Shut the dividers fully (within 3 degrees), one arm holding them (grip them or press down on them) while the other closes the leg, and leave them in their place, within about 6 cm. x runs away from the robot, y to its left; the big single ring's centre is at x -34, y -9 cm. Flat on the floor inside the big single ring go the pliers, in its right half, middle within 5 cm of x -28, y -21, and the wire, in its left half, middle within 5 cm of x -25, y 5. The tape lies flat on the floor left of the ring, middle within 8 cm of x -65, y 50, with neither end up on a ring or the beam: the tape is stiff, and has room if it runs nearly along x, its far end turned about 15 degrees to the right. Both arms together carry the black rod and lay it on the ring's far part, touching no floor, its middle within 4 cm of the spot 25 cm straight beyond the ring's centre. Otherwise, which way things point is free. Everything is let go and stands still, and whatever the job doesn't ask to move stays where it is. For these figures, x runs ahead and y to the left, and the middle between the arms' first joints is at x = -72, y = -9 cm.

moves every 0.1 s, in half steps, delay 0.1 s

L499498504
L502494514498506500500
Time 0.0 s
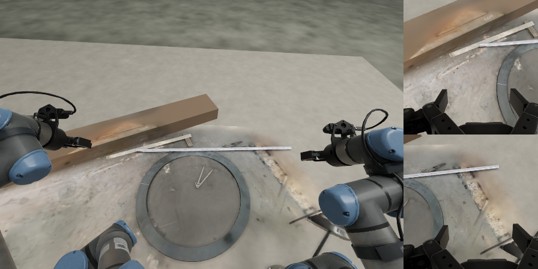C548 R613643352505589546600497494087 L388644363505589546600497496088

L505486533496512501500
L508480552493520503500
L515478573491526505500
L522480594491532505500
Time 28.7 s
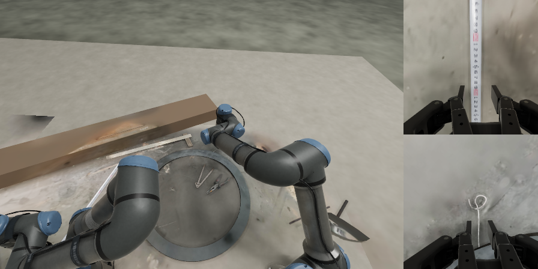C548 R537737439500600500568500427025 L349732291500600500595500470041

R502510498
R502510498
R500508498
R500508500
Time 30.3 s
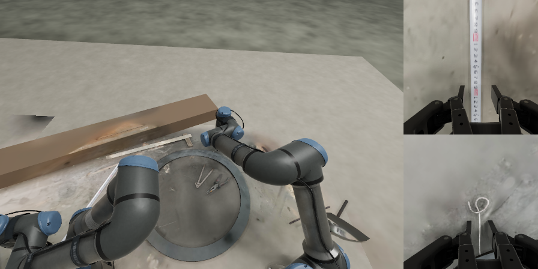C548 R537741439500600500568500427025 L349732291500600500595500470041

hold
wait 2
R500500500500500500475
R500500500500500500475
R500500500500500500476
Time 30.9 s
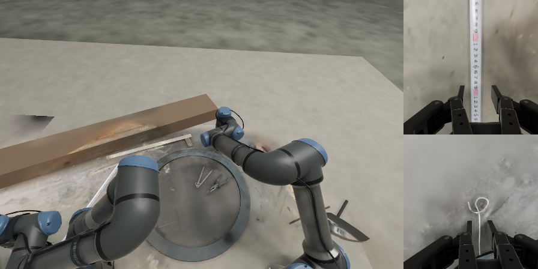C548 R537742439500600500568500427009 L349732291500600500595500470041

R500500500500500500491
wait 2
R500498500
hold
R500486500
R500474500
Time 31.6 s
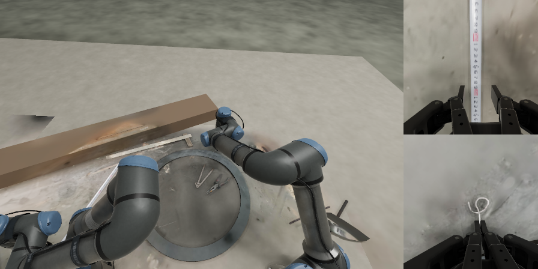C548 R537741438501600499568499427003 L349732291500600500595500470041

R500464500
R500462500
R500462502
R500462502
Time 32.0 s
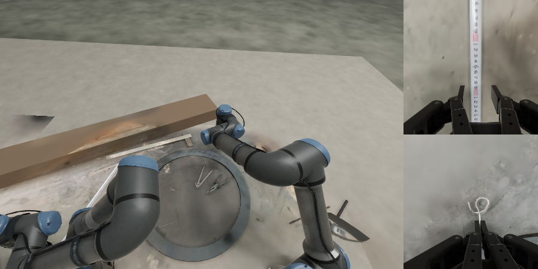C548 R537735438501600499568499427003 L349732291500600500595500470041

R500474502
R500486502
R500494502
R500496502
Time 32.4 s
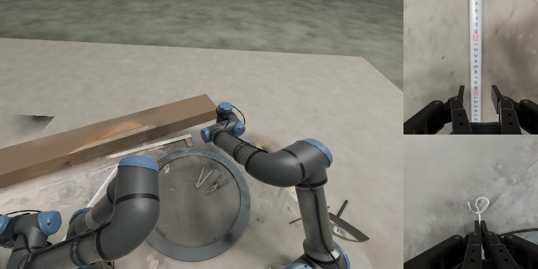C548 R537733439500600500568499427003 L349732291500600500595500470041

hold
R500496500
R500496500
hold
R500496502
R500496502
R500496502
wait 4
R477498490500496500497
R415500461500490500497
R333502414500480500497
R267504366500472500497
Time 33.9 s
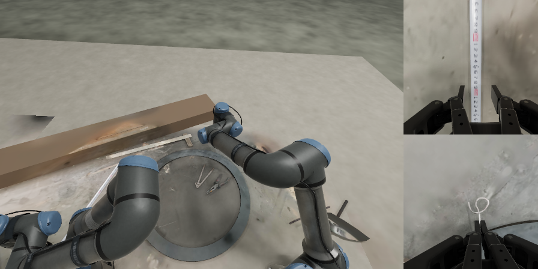C548 R523733432500600500572499431003 L349732291500600500595500470041

R243502328500468500497
R334502380500478500497
R350502370500480500497
R352504354500478500497
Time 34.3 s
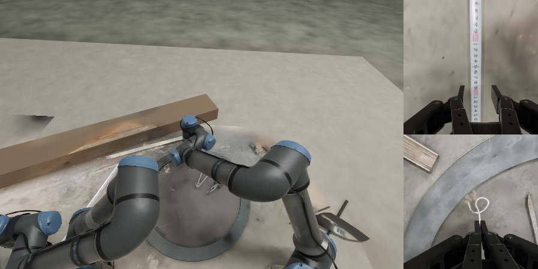C548 R489733409500600500582500443003 L349732291500600500595500470041

R329504320500474500497
R397502381500482500497
R456500445500492500497
R490500486
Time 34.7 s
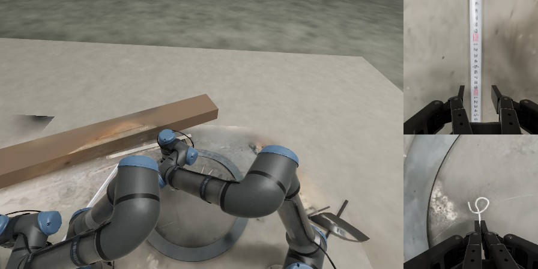C548 R466733384500600500589500454003 L349732291500600500595500470041

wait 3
R500508498
R500514500
R500522500
R500528498
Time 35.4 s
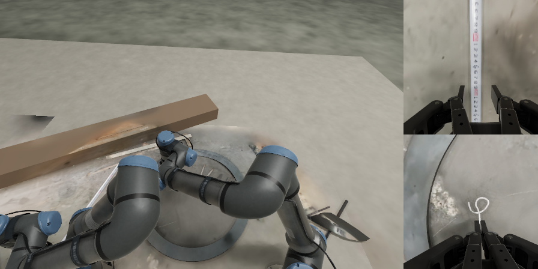C548 R465735384500600500589500454003 L349732291500600500595500470041

R500530498
R500528498
R500526500
R500522498
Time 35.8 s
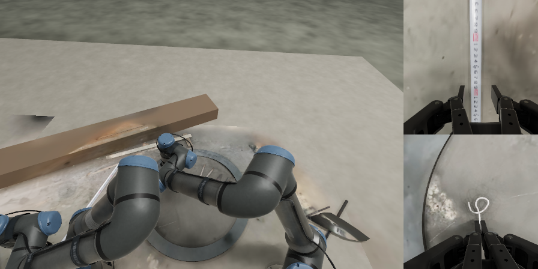C548 R465739384500600500589500454003 L349732291500600500595500470041

R500516498500500500534
R500508498500500500534
R500504500500500500533
R500504500500500498522
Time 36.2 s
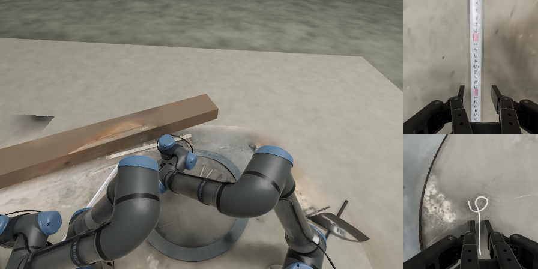C548 R466740384500600500589500454032 L349732291500600500595500470041

R500492500500500498510
R500480500
R500468498
R498464500
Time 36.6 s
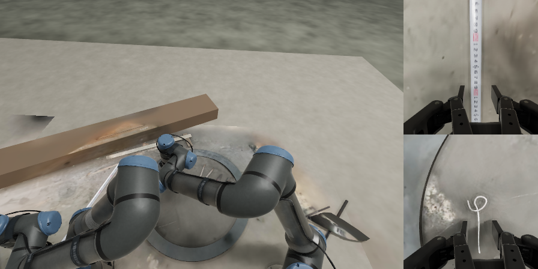C548 R466738384501600500589499454037 L349732291500600500595500470041

R498466500
R498466500
R500478500
R498490500
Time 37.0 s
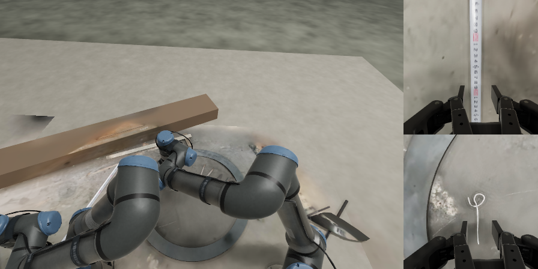C548 R466732384501600500589499454037 L349732291500600500595500470041

hold
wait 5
R515500494502502498500
R556498480509508493500
R607492462518516487500
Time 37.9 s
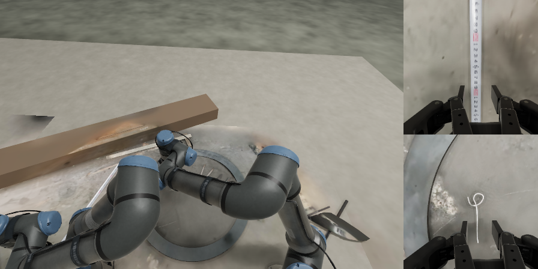C548 R472732382504600503587499451037 L349732291500600500595500470041

R649488448525520484500
R664488444529522484500
R651490450526518486500
R604494467520514491500
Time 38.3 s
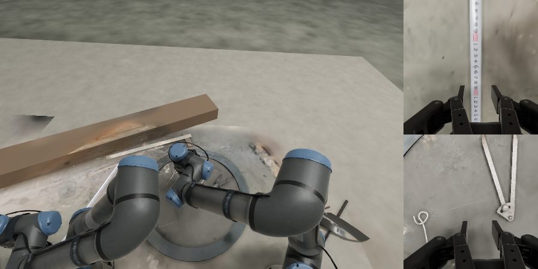C548 R497731373514597517581499441037 L349732291500600500595500470041

R547496485509506495500
R510498498
hold
hold
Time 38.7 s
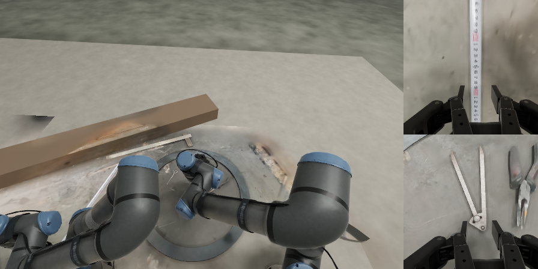C548 R503730371516596521579500439037 L349732291500600500595500469041

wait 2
L500498502
L497492508
L491482517500500498500
L488472526501502496500
L484462536
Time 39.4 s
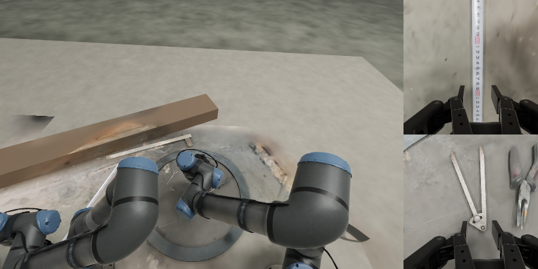C548 R503730371516596521579500439037 L348728295501600500595499469041

L481456548499504496500
L477450561499506496500
L476448575497508493500
L479446588497506495500
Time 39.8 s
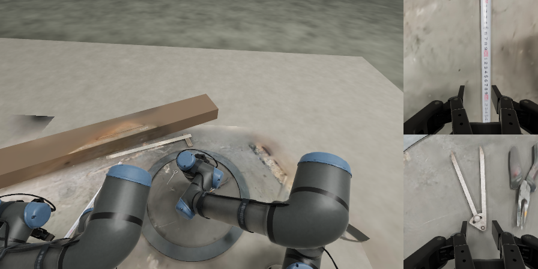C548 R503730371516596521579500439037 L344719306504600499594495465041

L482446605497506495500
L490448622495508495500
L499450639495508493500
L513456656493508495500
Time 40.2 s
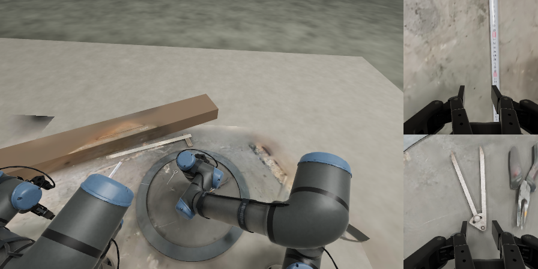C548 R503730371516596521579500439037 L342709329508600495592491461041

L531462669492508497500
L555470682490510499500
L580476690488510498500
L608486694488510500500
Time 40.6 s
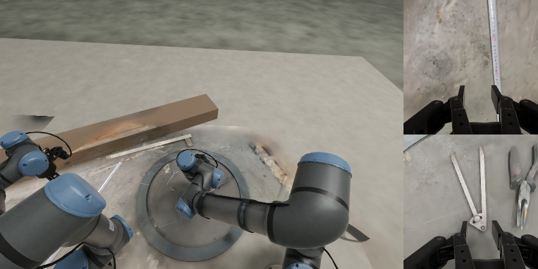C548 R503730371516596521579500439037 L350704359508599489589488457041

L637496691488510502500
L667506681489510504500
L695514669489510506500
L720524651489510508500
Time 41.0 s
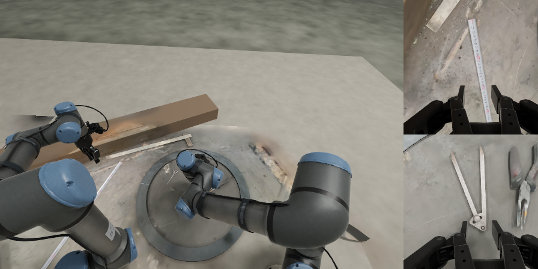C548 R503730371516596521579500439037 L379704392505598482587487452041

L739532629490510511500
L754540601492510511500
L762546574492510511500
L762550546494510511500
